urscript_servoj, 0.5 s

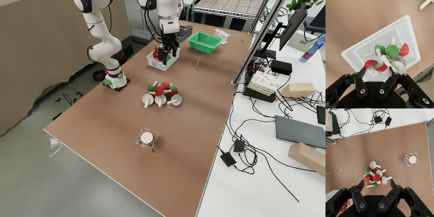R joints -12 0 6 -95 1 98 3, 566 -574 456, 5 2 -100, -15 -99 -3, 88. L joints -35 1 -24 -137 -20 138 -12, 223 78 168, -16 -15 -98, -52 -82 21, 81. Camera 851 -1144 874, -31 51 -80, 87 48 -2
servoj([-0.2065, 0.0008, 0.1041, -1.6646, 0.0248, 1.7028, 0.0521]) # right
rq_move(0) # right
servoj([-0.6148, 0.0153, -0.4250, -2.3962, -0.3556, 2.4119, -0.2011]) # left
rq_move(20) # left

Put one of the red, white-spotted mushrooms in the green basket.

servoj([-0.6502, -0.0028, -0.4855, -2.3290, -0.1885, 2.3275, -0.7723]) # left
rq_move(23) # left
